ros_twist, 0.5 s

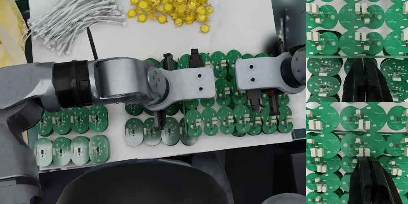R 218 -185 46, -1 41 -91, 100 2 0, 0. L 207 -58 45, 0 -39 -92, -100 -3 1, 0. Camera 100 -2 726, 15 -1 -99, -6 -100 0

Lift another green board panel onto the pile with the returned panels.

right_twist: {linear: {x: -0.003, y: -0.061, z: -0.001}, angular: {x: 0.00, y: 0.00, z: -0.04}}
right_gripper: {position: 0.000}
left_twist: {linear: {x: -0.002, y: -0.059, z: -0.001}, angular: {x: -0.01, y: 0.00, z: -0.03}}
left_gripper: {position: 0.000}
